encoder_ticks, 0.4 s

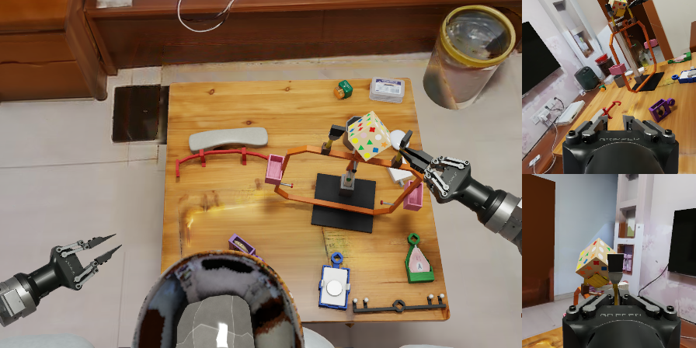R joints 24 -4 -94 99 79 35 -43, 445 -304 369, 62 78 -2, 78 -62 6, 7. L joints 32 15 68 -116 -16 -43 -12, 307 261 243, 61 -73 -30, -76 -44 -47, 23. Camera -64 -32 1318, 44 0 -90, 0 -100 0
2319,2007,976,3177,2941,2444,1560,7,2416,2221,2823,724,1864,1559,1909,23

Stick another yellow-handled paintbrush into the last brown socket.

2314,2011,969,3173,2943,2452,1564,0,2416,2221,2823,724,1864,1559,1909,24
